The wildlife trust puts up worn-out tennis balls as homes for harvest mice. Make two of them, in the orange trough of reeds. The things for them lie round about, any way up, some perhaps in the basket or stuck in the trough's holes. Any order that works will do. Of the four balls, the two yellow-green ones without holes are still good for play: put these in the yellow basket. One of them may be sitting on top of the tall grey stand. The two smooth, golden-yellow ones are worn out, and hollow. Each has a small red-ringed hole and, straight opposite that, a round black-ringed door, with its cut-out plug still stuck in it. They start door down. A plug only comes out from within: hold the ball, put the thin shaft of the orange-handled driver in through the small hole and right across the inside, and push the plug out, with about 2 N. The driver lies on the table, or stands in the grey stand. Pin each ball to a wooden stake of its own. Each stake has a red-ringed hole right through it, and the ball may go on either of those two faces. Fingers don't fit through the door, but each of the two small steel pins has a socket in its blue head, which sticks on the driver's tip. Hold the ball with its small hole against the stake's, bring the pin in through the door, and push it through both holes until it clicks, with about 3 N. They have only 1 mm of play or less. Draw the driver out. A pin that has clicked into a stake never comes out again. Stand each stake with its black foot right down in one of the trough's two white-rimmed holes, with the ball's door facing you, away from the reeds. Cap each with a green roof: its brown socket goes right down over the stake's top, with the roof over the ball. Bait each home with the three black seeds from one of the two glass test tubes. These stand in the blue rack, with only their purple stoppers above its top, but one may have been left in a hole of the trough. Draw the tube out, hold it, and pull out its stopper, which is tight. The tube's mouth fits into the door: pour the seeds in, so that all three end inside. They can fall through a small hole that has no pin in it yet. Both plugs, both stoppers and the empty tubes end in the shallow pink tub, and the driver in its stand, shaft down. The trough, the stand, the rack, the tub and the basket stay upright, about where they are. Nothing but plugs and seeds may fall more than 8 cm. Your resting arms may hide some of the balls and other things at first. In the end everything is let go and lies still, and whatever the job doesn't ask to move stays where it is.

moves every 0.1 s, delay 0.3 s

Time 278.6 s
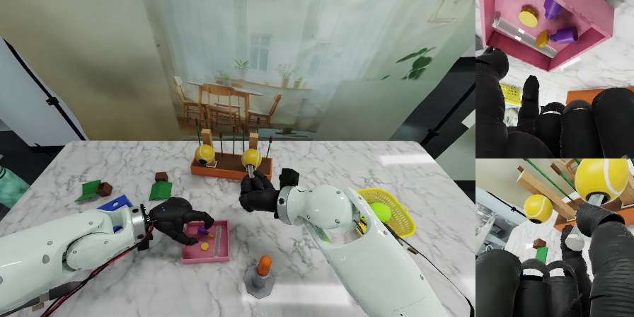C547 R512612334499535594594468513010e576590220 L477635302556577468550500587033e390561232

R500498494 L488496506501497504500
R500496489 L476491512501495507500
R501496488 L470488515502494508500
R501497489 L469488516502494509500
R501497490 L471489514502494509500
R500493488501499498494e499502489 L471489516502494509505
R500490486503499496494e500502487 L470491515502494509505
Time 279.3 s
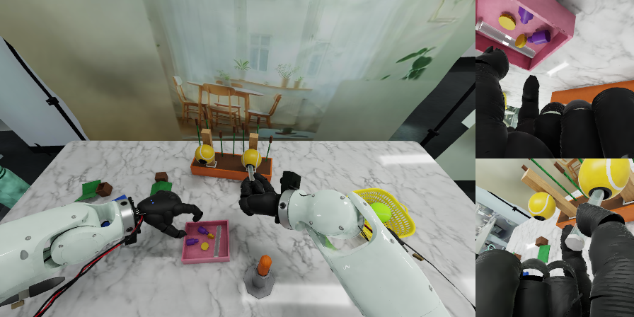C547 R512611330500535594594468512010e577590218 L467632306550582473543504590033e386557231

R498488486503500496494 L470491516502494508500
R498487489505500494494 L469493515502494508505
R496484492508499491494 L469494516502494509505
R496484493508499491494 L469494516502494509500
